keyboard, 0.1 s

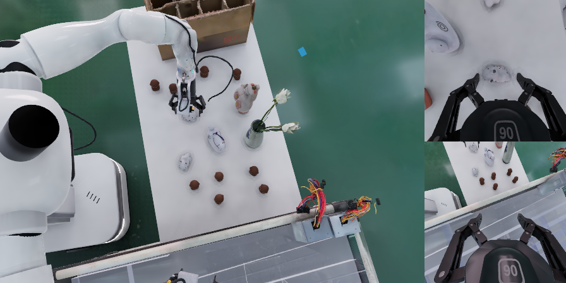R -40 995 -146, 20 85 48, 98 -13 -17, 95. L -108 1317 452, -3 95 -32, -100 0 10, 97. Camera 1333, 0 97 24, 100 0 0

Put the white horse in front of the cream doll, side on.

R> x1 L> d4 r12 i1 q2 j1
